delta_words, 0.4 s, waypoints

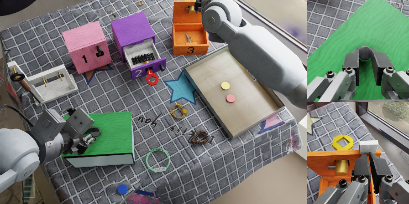R 173 822 729, 1 66 75, 100 0 -2, 6. L -155 814 271, 40 81 43, 72 1 -69, 18. Camera 987, 0 92 40, 100 0 0

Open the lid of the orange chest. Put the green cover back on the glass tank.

R left 4 down 4 near 12 tipaway 0 open 40 L right 0 close 15
